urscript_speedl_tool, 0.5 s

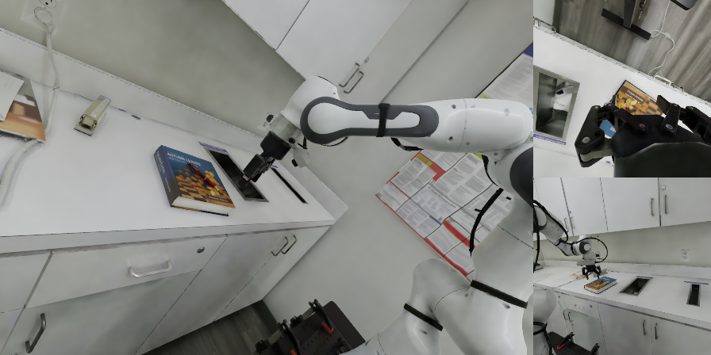R 125 271 691, 0 100 1, -37 1 -93, 88. Camera 404, 22 30 93, 81 -58 0

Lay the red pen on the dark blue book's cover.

halt
